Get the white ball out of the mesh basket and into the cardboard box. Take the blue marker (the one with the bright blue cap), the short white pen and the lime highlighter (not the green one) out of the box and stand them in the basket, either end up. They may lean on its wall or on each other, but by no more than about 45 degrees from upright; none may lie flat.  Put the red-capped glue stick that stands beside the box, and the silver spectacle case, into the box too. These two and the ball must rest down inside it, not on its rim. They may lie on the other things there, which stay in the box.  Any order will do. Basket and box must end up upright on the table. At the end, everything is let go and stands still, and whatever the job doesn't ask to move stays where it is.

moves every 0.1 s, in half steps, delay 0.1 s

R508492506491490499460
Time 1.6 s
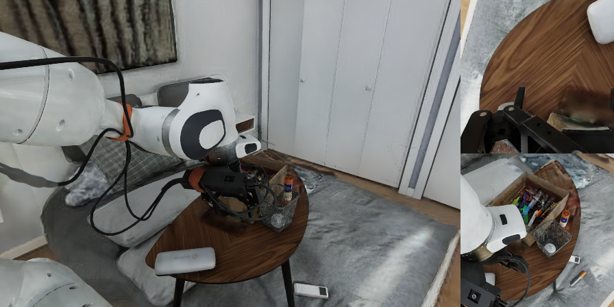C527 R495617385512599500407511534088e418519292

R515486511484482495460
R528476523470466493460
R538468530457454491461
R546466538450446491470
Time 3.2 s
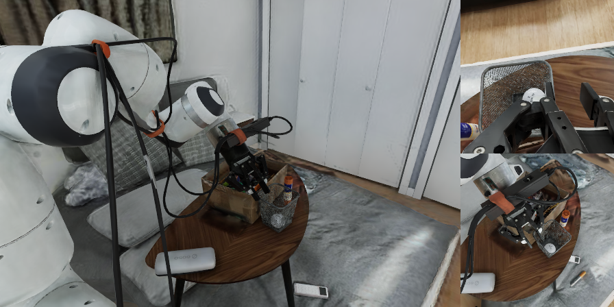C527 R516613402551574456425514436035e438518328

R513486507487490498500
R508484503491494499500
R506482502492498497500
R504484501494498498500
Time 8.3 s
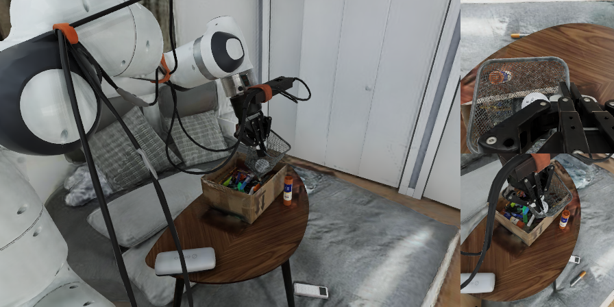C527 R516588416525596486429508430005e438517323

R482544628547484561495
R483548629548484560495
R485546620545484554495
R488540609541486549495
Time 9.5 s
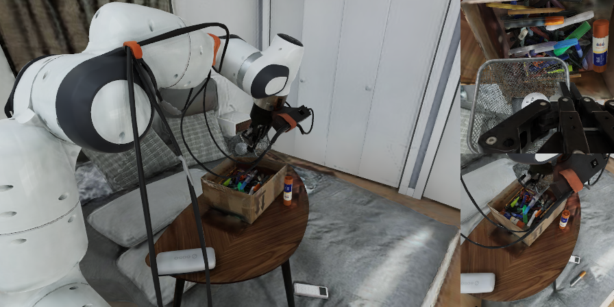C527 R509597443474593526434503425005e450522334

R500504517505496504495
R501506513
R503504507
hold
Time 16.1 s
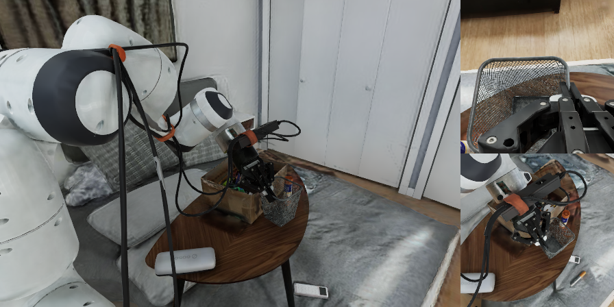C527 R522616398551571451426508433005e441519331

R502540511502490497495
R503524510504490498495
R503514510504490498495
R503508510504492498495
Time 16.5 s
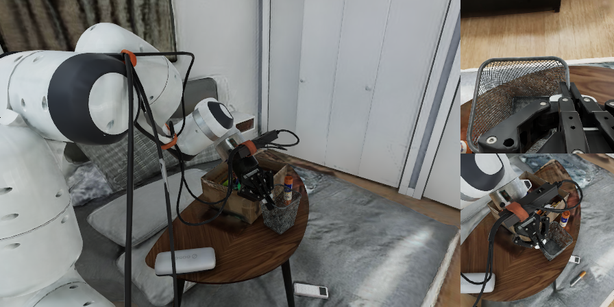C527 R522621399551570451426508433005e443520334

R504506508504492498495
R504506508504492498495
R504506508502492497495
R504506505502492497495
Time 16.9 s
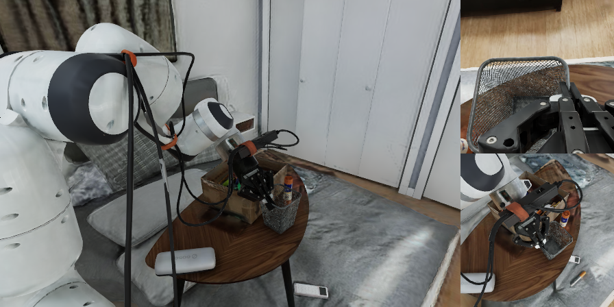C527 R522622399552571452427508433005e443520334

R500504503501494498495
hold
R496500499
R496500499
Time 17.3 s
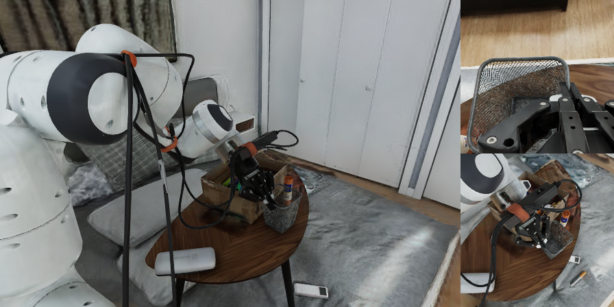C527 R523622400554570454429510431005e442520334

R496500499
hold
hold
R498500499500502500531
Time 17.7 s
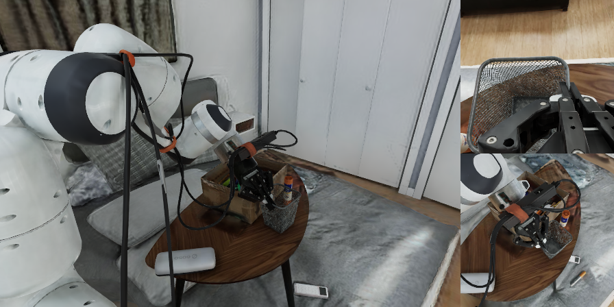C527 R522622400555570454429510430005e442520333

R500500497500502500531
R500500500500502500529
R500498500500502500520
R500498500500500500510
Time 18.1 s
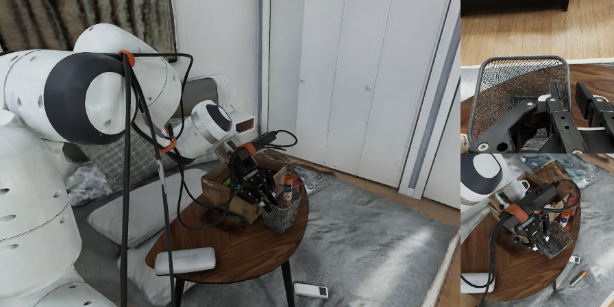C527 R522622400554570454429510430030e442520333

hold
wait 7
R496470502
R495440504
R478406524513508507500
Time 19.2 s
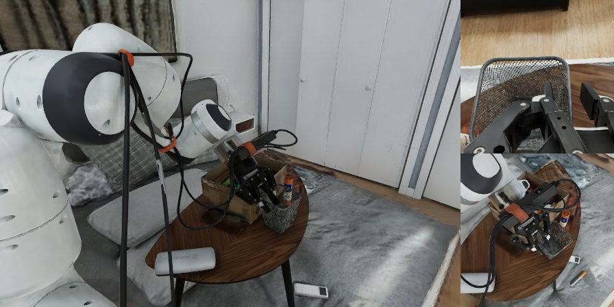C527 R523621400555570455429511430036e442520332

R462380542524514515500
R446406565540524527500
R440440580551530532500
R438478586556532535500
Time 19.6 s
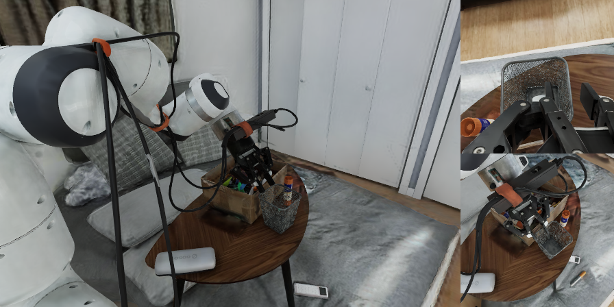C527 R518607407548580462423517439036e439518328

R443504592560536536500
R449516599563538536500
R450516600566540535500
R451512598566540535500
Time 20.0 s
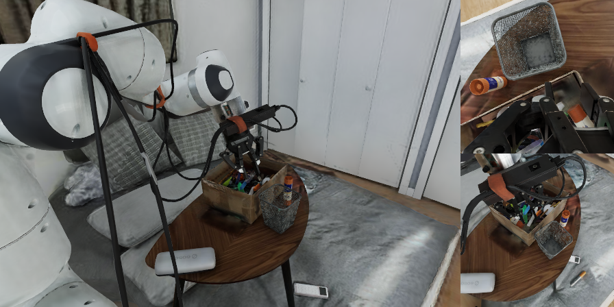C527 R508606420527595483411518458036e438518325

R449508594567540534500
R446508589567540534500
R443508585565540532500
R442514584565540532500
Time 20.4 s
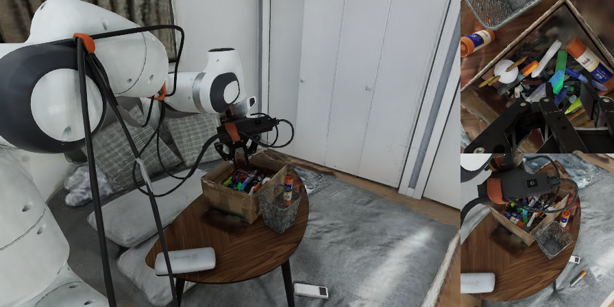C527 R501607435509599514402512482036e437517323

R442518584564542534500
R446532575559538531500
R453544565552532528500
R468554541537520517500
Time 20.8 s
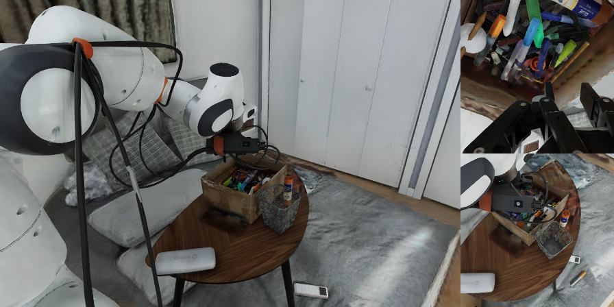C527 R491610450498588548400495506036e436517322

R483558527523512509500
R497546515512506504500
R503528512
R506514509
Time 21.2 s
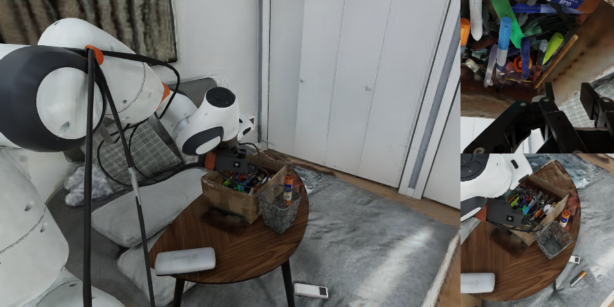C527 R488616452498583556401489512036e437517323

R506508509
R503506510
R503506510
R501508508
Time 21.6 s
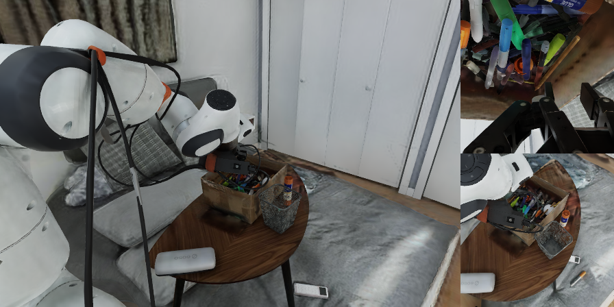C527 R489616452498582556401489512036e437517324

R503506507
R503504507
R504502505
R504498505
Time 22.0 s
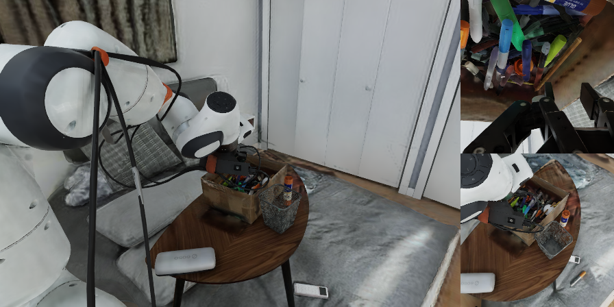C527 R489617453498582557401490511036e437517325

R502496504
R500496503
hold
hold
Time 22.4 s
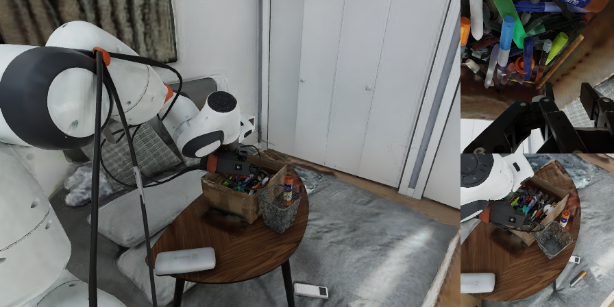C527 R489617453498582557401490511036e437518325

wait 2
R498516499
R500532500
R503558500503500500500
R506580499504502498500
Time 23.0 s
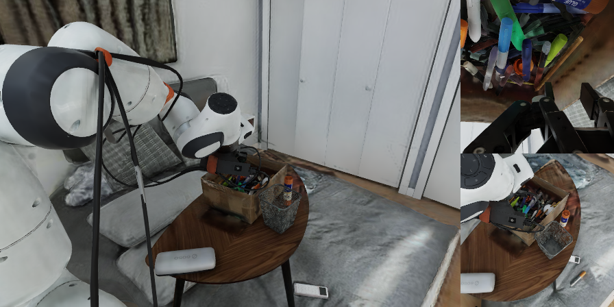C527 R489619454497582557401489511036e438518326

R508588496
R508588496502502497500
R506564495
R505542496
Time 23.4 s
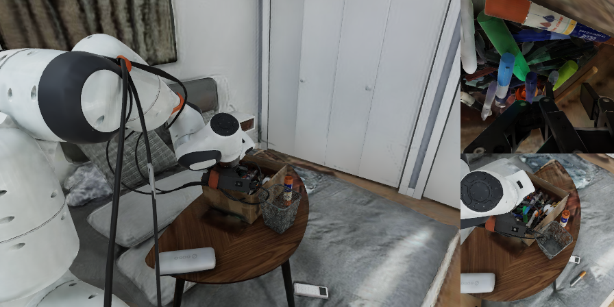C527 R489631453497581559401488512036e440520332

R504516501
R503502502
hold
hold
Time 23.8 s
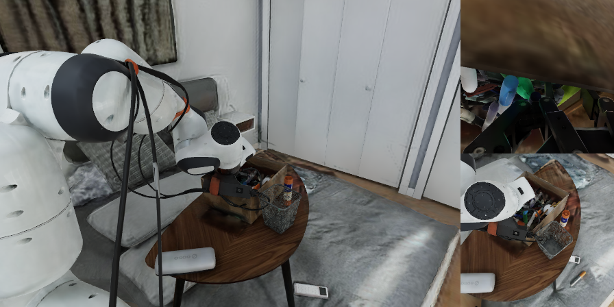C527 R489634453497581559401488511036e441521335

R503500500500500497464
R503500500500500497464
R502500501500500497467
R502500501500500497477
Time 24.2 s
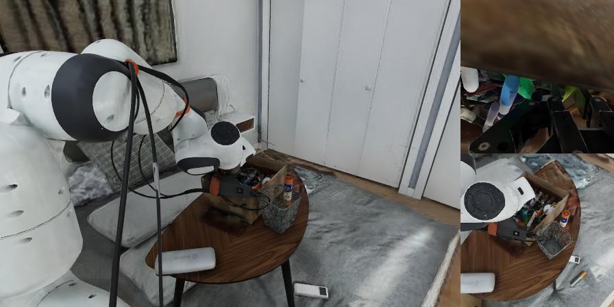C527 R490634453498581559401489512018e441521335

R500500500501500498486
R500500500500500500486
R500500500500500500486
hold
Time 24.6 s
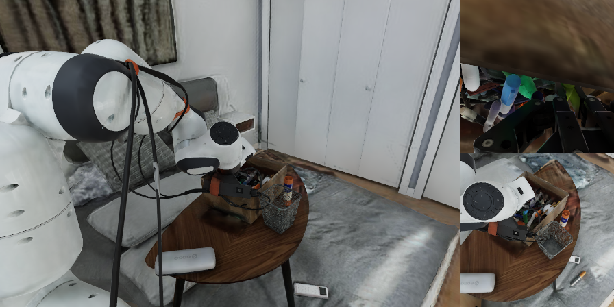C527 R490635453499581559401490512013e441521335

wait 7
R501472496
R501444491
R504394481
R501352471496500502490
R511342444480494500490
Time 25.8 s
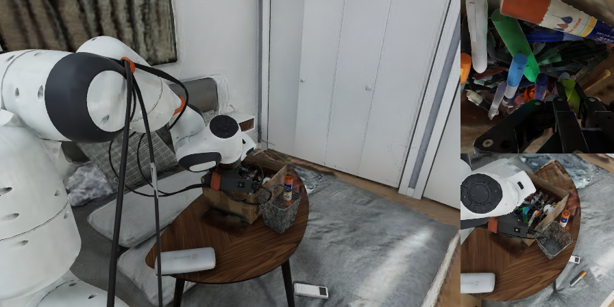C527 R492628454501581559401492512013e440520332

R507382439479494502490
R524398419464494499490
R537434408447490494490
R553450403433488491490
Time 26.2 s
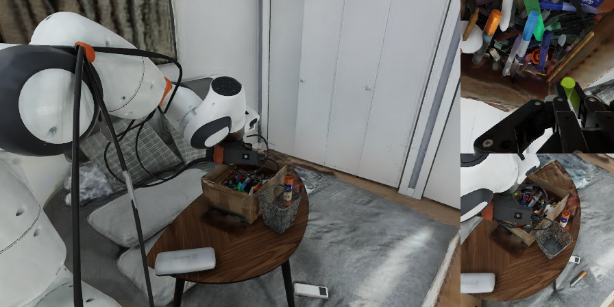C527 R495609448500586550400496507013e436517321

R566462402425488488490
R574470405423488487490
R577478410423488484490
R581482415421488483490
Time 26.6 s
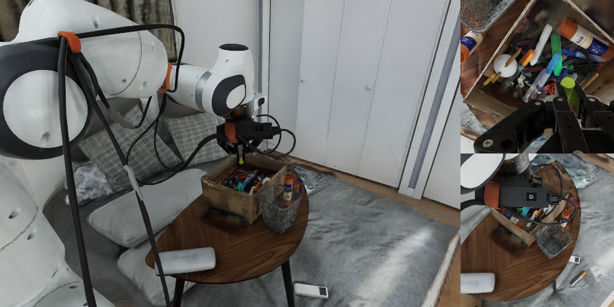C527 R504602432504599515400505496013e438517322

R584482418421488483490
R584478418421488483490
R589482414421488483490
R593486409421486483490
